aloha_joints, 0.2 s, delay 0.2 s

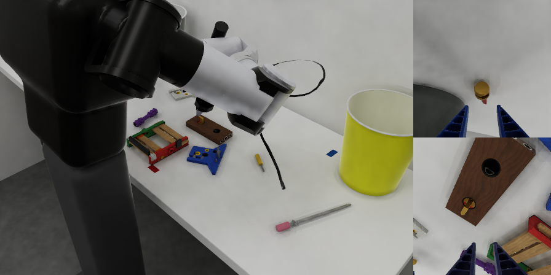R joints -54 -36 57 -100 -60 65 31, 347 21 100, 13 38 -92, -81 -50 -32, 21. L joints -17 25 6 -87 -1 75 -144, 420 468 44, 31 39 -87, -79 61 0, 33. Camera -364 -746 822, 54 56 -62, 72 -70 -1
[-0.299, 0.435, 0.107, -1.510, -0.019, 1.307, -2.508, 0.32, -0.936, -0.634, 0.992, -1.741, -1.048, 1.139, 0.540, 0.20]

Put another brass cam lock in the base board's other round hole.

[-0.309, 0.373, 0.177, -1.508, -0.066, 1.305, -2.437, 0.33, -0.711, -0.942, 1.018, -2.137, -0.910, 0.816, 0.037, 0.20]
